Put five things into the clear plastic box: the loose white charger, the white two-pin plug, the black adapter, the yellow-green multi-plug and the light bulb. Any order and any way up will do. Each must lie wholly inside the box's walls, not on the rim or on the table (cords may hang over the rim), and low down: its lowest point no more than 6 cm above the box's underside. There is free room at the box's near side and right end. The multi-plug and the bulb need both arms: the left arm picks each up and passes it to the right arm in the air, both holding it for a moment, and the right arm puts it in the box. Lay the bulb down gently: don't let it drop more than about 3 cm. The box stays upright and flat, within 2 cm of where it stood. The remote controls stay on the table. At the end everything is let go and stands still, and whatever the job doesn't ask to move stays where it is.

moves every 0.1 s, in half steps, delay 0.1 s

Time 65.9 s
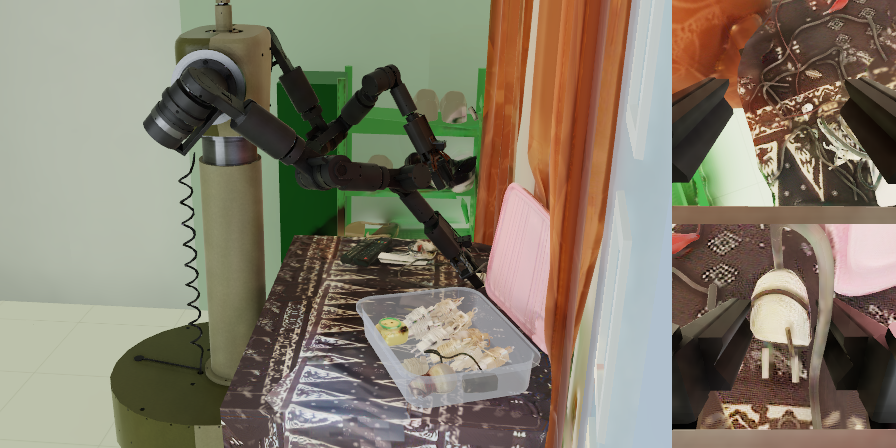C520 R592710725562578507491516402037e488623673 L578668791546586479458501409065e498641841 E500543

R500502500500500500487
R500500500500500500493
R500500500500500500493
R500500500500500500493
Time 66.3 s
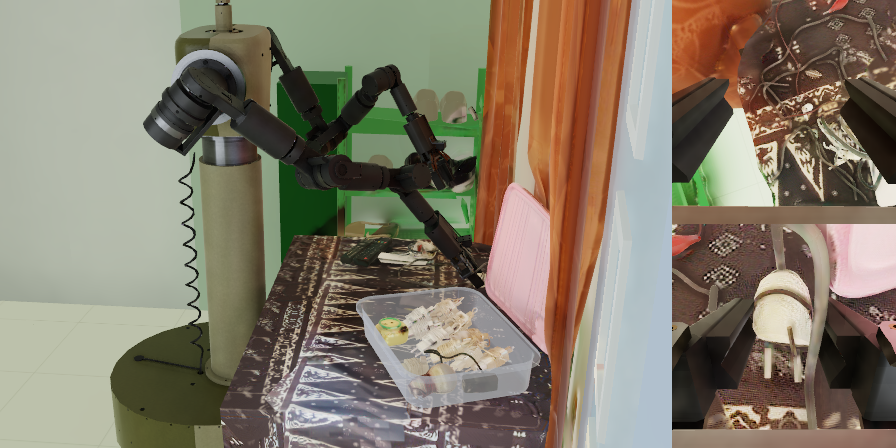C520 R592709725562578507491516402034e488623673 L578668791546586479458501409065e498641841 E500543

hold
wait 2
R496484500
R492468501
R482432499
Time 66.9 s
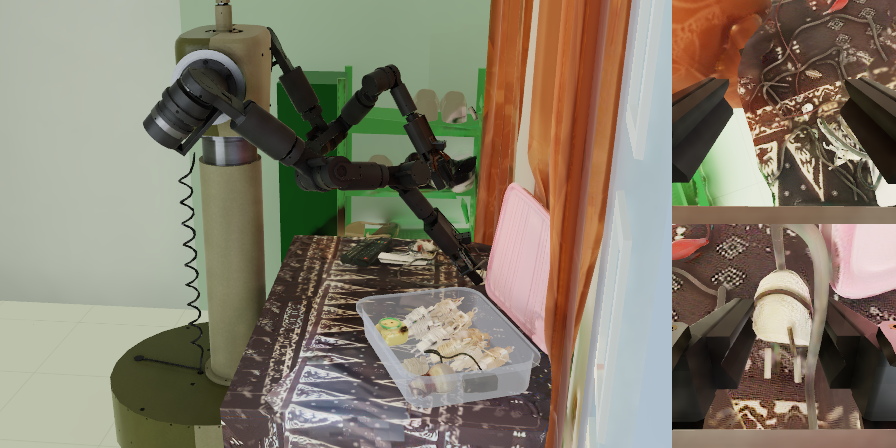C520 R592707726562578507491516402034e488624671 L578668791546586479458501409065e498641841 E500543

R472402498
R464384497500500506490
R455380493501498510490
R456374495503498508490
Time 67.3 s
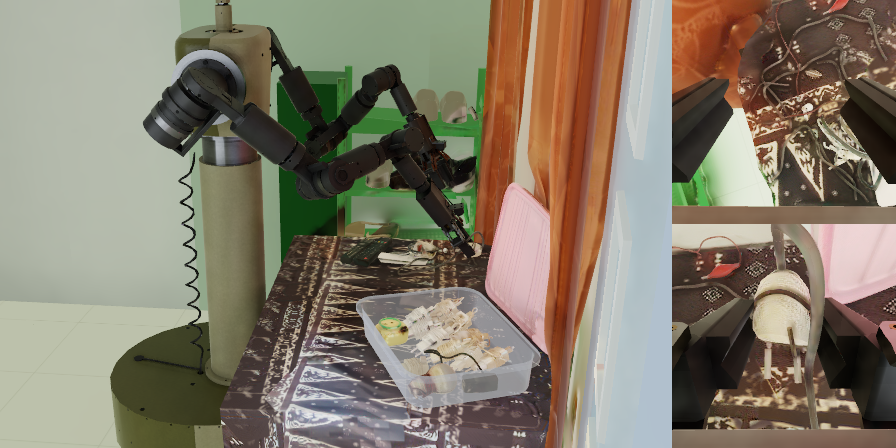C520 R584685726559580508491516402034e489626665 L578668791546586479458501409065e498641841 E500543

R458374495503498508490
R455376493501498510490
R455374493501498508490
R455374491503496508490
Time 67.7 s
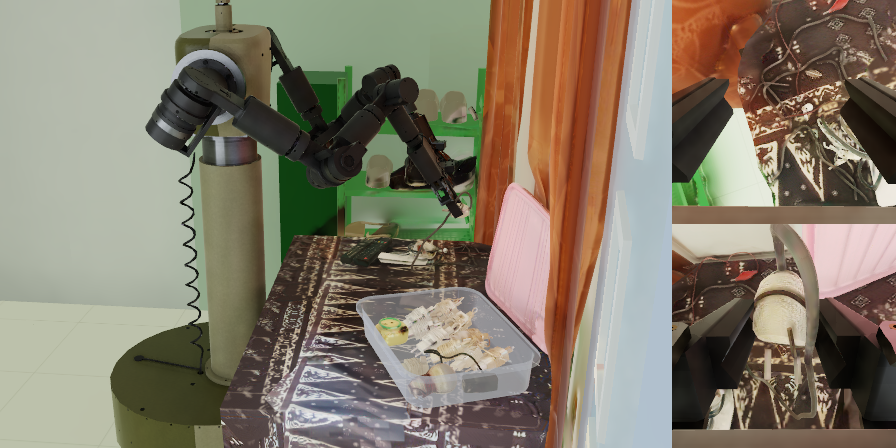C520 R575658723553584509491516402034e495618663 L578668791546586479458501409065e498641841 E500543

R453376488503496510490
R446396456499494512490
R440414428499490512490e530450451
R444450400497488512490e524476424
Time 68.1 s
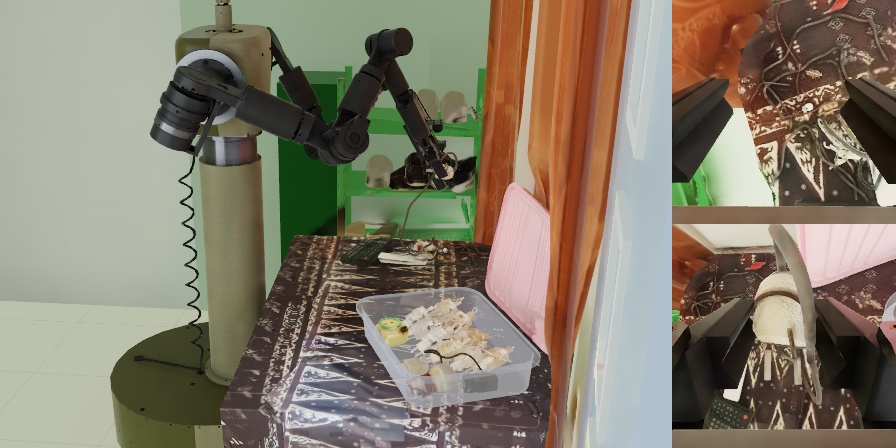C520 R565636720547587512495517402034e501607663 L578668791546586479458501409065e498641841 E500543

R449480380493486513490
R450496373493488513490
R450502373493488513490
R450502373493486513490
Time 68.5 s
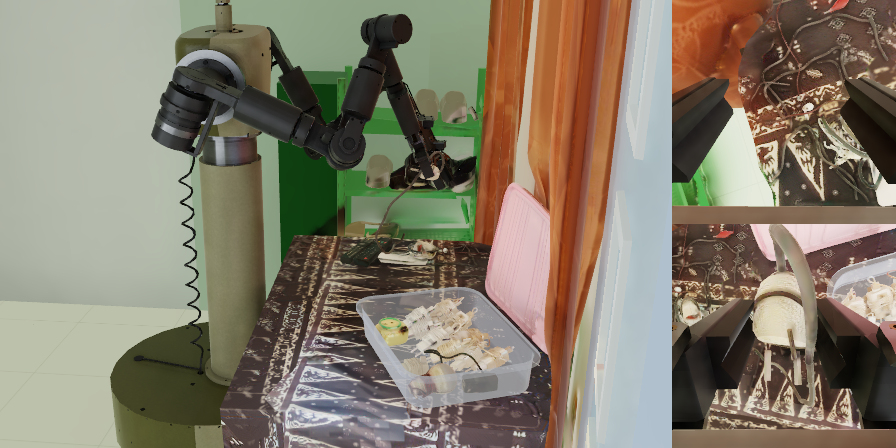C520 R552629693536592513504512401034e504604643 L578668791546586479458501409065e498641842 E500543

R452504373495486510490
R450504373495488510490
R450504373495488512490e473488386
R450504373495486512490e464480376
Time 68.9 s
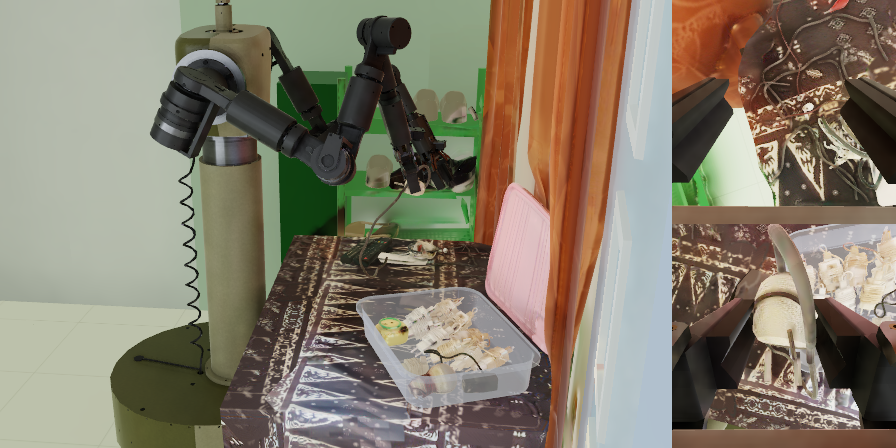C520 R541629665526596512514509401034e501606623 L578668791546586479458501409065e498641842 E500543

R450504371493486513490
R451530379493488515490
R451554389493488517490
R458590421493494519490e427520415
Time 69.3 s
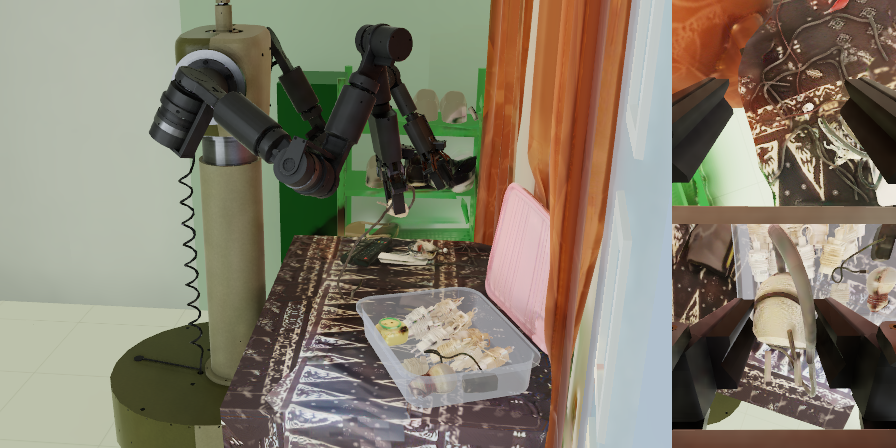C520 R532632642517598510524506403034e493605602 L578668791546586479458501409065e498641842 E500543

R466616450493500519490e431528435
R478628472493500519490
R489634487495500518490
R514632497498500500490
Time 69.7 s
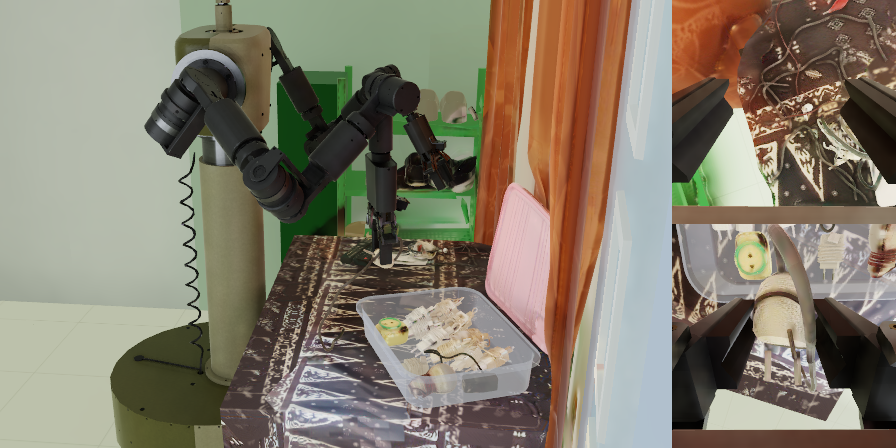C520 R524658629501600506526505403034e478613590 L578668791546586479458501409065e498641841 E500543

R535628505499500482490
R541624509498500478490
R547622510500500476490
R529606508499500488490
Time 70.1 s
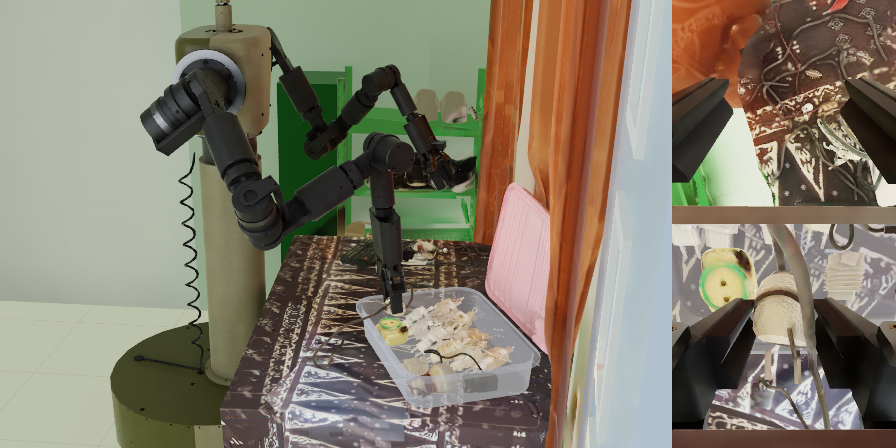C520 R532686631513599505526502403034e468625590 L578668791546586479458501409065e498641841 E500543

R508590503
R504562502
R498544500
R498532500
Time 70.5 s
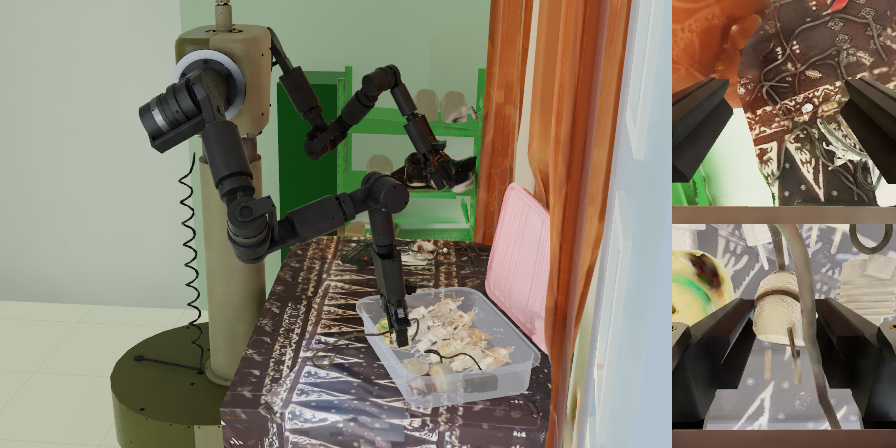C520 R535703631516599504526500403034e462632591 L578668791546586479458501409065e498641841 E500543

R498528502
R500516502
R500504500
hold
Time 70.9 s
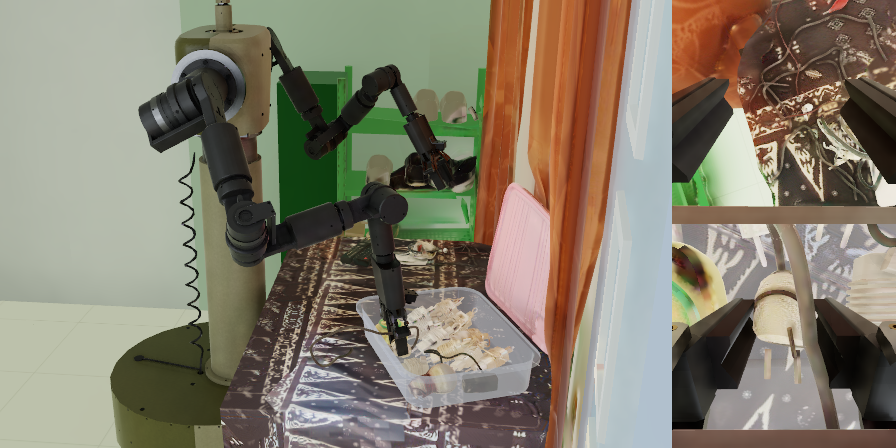C520 R534707631516599504526500403034e461634592 L578668791546586479458501409065e498641841 E500543

hold
R500500502502500500515
R500500502502500500515
R500500500500500498512
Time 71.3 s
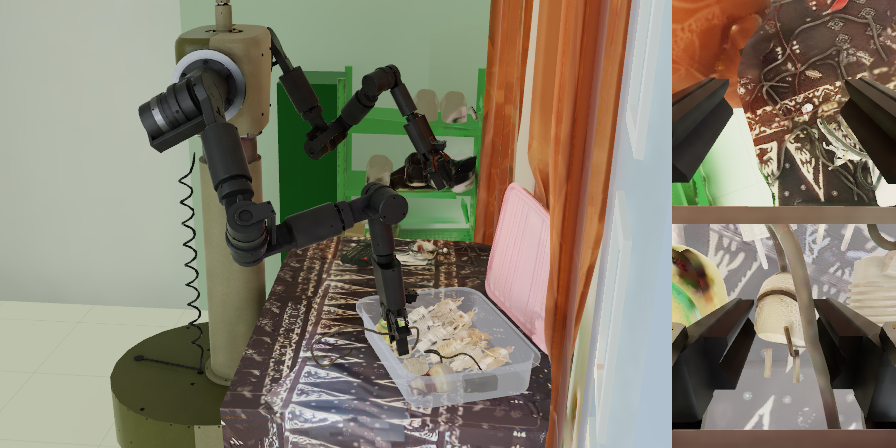C520 R535707631516599505526501403040e461634592 L578668791546586479458501409065e498641841 E500543

hold
hold
hold
hold
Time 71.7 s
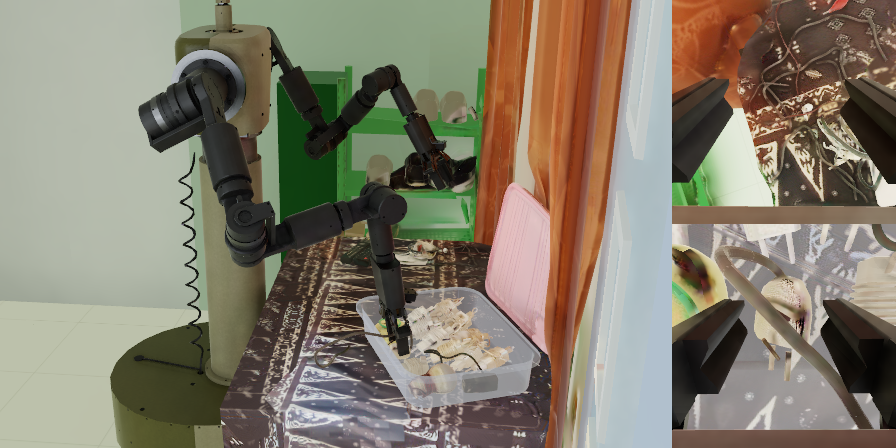C520 R535707632516599505526500404047e461633592 L578668791546586479458501409065e498641841 E500543

R500484498
R500466500
R500430500
R500398500
R506378498
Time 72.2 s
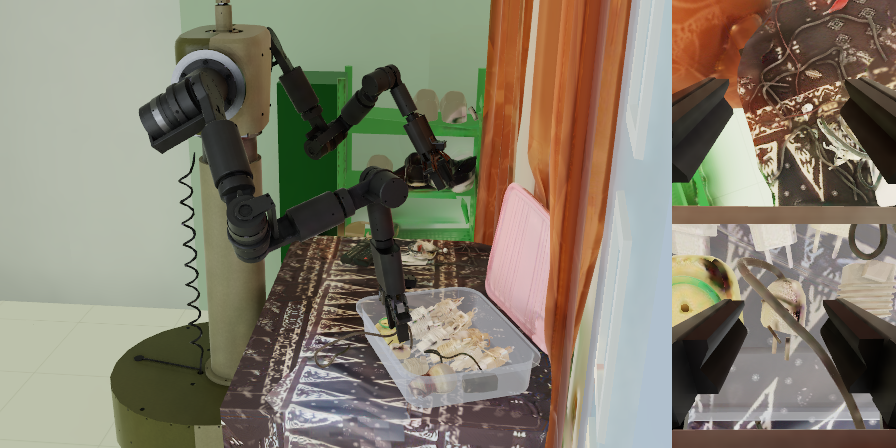C520 R534696632516599505526501403047e464630591 L578668791546586479458501409065e498641841 E500543

R510370497
R516374499
R518384499
R514420499500500502500
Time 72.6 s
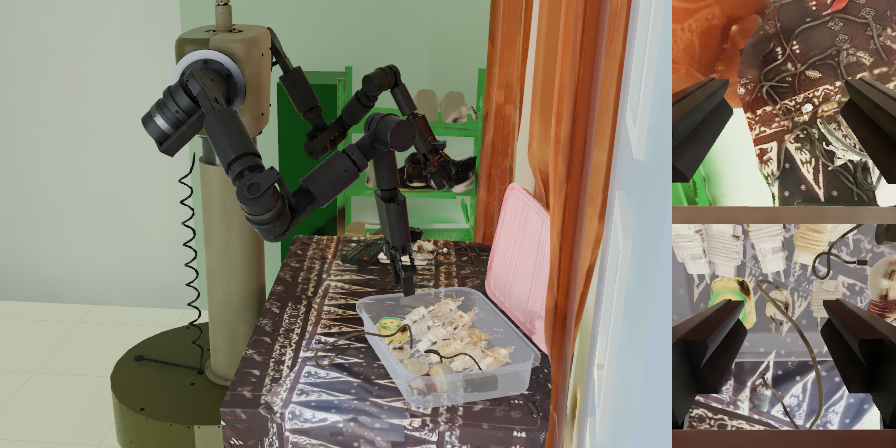C520 R536672630516599504526500403047e473620590 L578668791546586479458501409065e498641841 E500543

R510452501
R504478502
R500496500
hold
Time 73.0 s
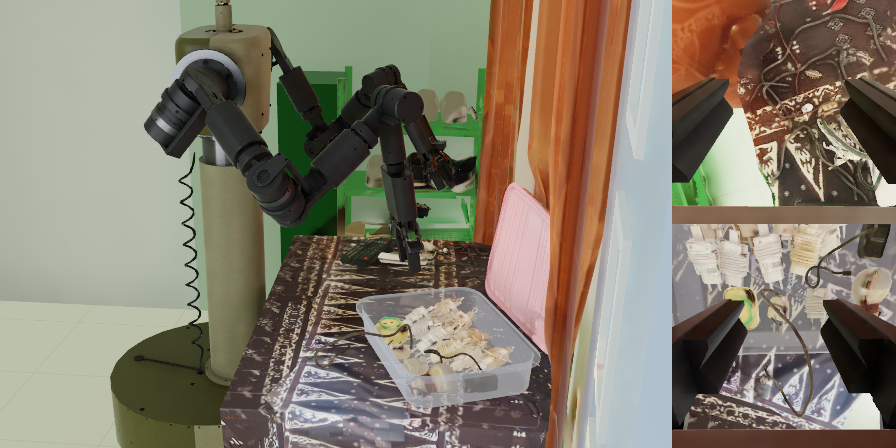C520 R539660630516599505525500403047e479614591 L578668791546586479458501409065e498641841 E500543

hold
hold
hold
hold
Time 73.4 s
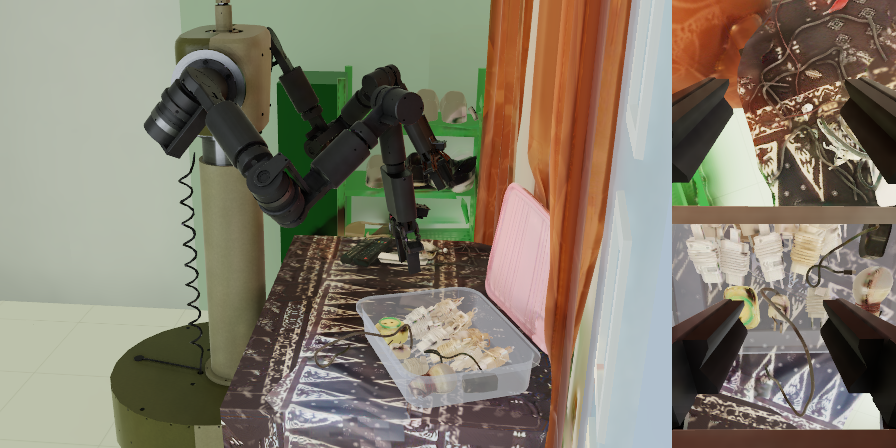C520 R539660630516599505526501403047e479614591 L578668791546586479458501409065e498641841 E500543

hold
hold
hold
hold
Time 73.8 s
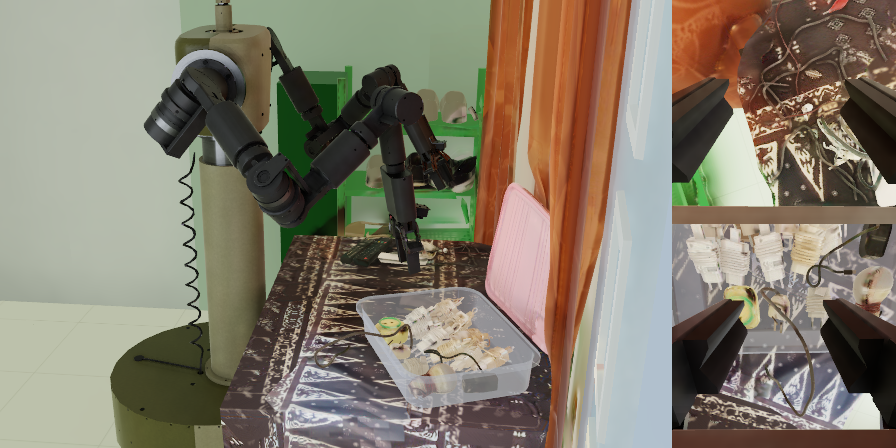C520 R539660631516599505526501403047e479614591 L578668791546586479458501409065e498641841 E500543

hold
hold
hold
hold
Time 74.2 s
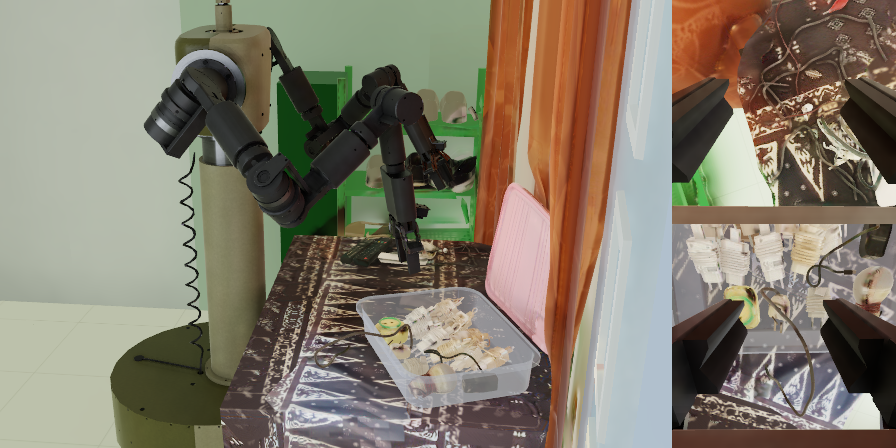C520 R539660631516599505526501403047e479614591 L578668791546586479458501409065e498641841 E500543

done
